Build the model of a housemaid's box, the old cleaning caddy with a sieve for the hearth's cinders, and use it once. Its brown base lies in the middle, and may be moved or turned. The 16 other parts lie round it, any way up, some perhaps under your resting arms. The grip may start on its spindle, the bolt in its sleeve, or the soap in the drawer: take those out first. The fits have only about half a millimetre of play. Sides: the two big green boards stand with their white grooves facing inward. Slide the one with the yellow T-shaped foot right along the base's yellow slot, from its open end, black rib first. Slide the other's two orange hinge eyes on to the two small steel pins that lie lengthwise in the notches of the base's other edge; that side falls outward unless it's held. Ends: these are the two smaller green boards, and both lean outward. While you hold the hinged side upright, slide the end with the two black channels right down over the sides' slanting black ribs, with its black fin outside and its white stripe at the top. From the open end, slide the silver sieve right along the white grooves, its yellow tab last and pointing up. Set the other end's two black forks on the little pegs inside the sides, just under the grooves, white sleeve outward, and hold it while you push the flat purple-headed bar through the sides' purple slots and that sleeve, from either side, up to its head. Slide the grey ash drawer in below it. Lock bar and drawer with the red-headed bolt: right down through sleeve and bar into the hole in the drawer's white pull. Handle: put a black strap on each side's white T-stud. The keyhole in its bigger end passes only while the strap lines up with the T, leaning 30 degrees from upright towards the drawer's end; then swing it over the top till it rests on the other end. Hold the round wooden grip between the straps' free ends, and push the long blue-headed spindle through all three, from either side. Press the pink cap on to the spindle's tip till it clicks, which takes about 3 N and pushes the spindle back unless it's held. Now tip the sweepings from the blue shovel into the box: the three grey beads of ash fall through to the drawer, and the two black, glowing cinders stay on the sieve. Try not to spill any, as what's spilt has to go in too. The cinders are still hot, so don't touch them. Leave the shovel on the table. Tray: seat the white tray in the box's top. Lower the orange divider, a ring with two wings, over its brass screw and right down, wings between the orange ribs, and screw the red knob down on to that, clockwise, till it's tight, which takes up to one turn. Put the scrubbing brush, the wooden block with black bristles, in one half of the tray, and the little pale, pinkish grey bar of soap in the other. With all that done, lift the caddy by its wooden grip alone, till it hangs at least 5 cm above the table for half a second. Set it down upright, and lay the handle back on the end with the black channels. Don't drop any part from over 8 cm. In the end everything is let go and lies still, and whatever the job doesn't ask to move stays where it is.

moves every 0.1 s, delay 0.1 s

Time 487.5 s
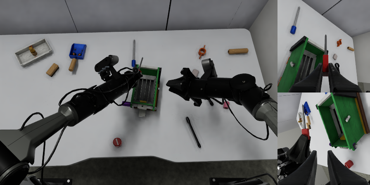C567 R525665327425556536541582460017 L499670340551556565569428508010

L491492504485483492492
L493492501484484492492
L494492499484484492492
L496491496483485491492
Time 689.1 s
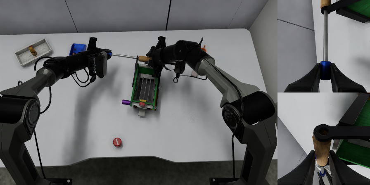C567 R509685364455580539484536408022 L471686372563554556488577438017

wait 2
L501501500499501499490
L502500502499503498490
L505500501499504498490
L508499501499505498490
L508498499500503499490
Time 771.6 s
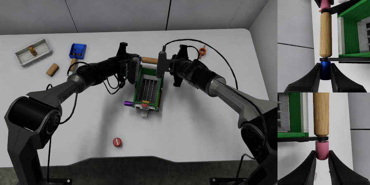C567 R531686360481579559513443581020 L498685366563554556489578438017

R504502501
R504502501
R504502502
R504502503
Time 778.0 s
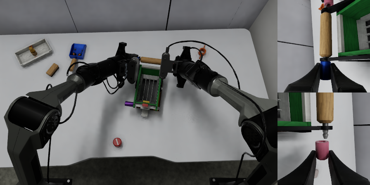C567 R535689360483580557513444582020 L497686367562554557489578438017

R503495502 L503499499
R504495502 L503499499
R504495502 L503499499
R503495502 L502499499
R503495502
R503495502
R503496502
R503495502
R503495502
R503496502
R503496502
R503495502
R500492502
R496488502
R497488503
R499490502
R502495501
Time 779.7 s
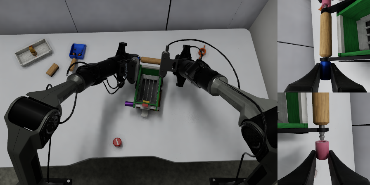C567 R535687361483580558514444582020 L498686367562554557489578438017

R504499500
R506501500
R507503500
R505501501
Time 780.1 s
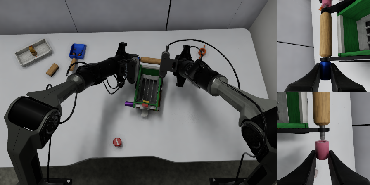C567 R535688360483580558514444582020 L498686367562554557489578438017

R505499502
R504498502
R504498502
R504498501
R504498501
R504498501
R504498502
R504498502
R504498502
R504498502
R504498502
R503498501
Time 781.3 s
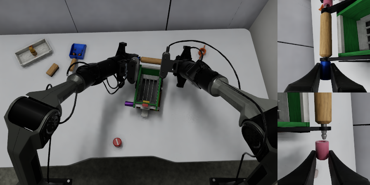C567 R535688360483580558514444582020 L498686367562554557489578438017

R502498501
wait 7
R496498499
R493497499
R491496498
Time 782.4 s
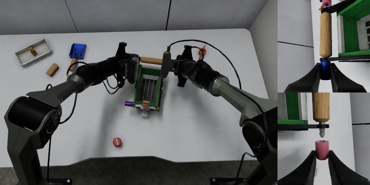C567 R536688360483580558514443581020 L498686367562554557489578438017

R492496499
R494498499
R497498499
R500500500
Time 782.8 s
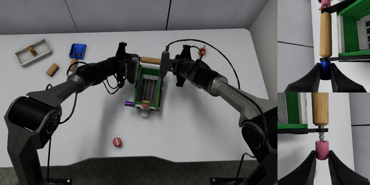C567 R534687360483579558514443581020 L498686367562554557489578438017

R503502500
R505503500
R506503500
R504503500
R502502500
hold
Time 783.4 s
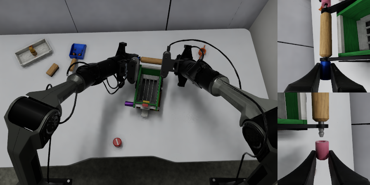C567 R536687361484579558513443581020 L498686367562554557489578438017

hold
R499501499
R499501499
hold
hold
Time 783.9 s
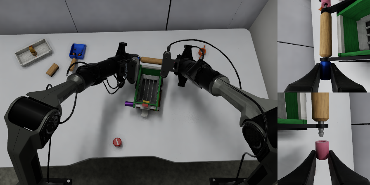C567 R536687361483579558513443581020 L498686367562554557489578438017

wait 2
R499499498
R499497497
R500497498
R500498499
hold
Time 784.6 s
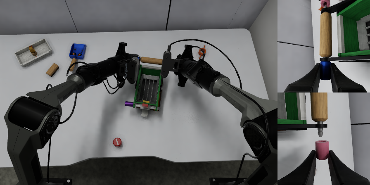C567 R536687360483579559514443581020 L498686367562554557489578438017

hold
hold
hold
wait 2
R500501499
